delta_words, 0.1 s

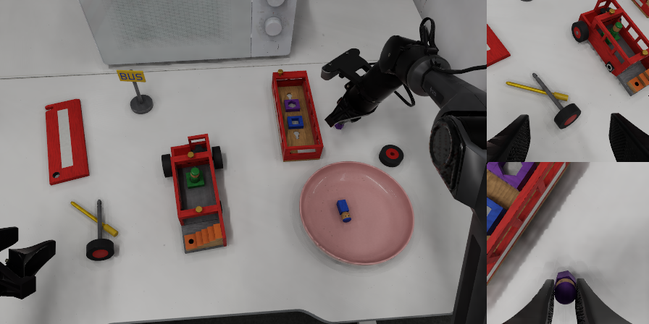R 211 652 528, -19 95 25, 79 0 61, 15. L -293 515 196, 36 67 65, 92 -15 -36, 59. Camera 693, 0 85 53, 100 0 0

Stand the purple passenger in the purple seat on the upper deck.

R up 21 near 1 tipaway 0 close 6 L right 0 tipaway 0 open 1
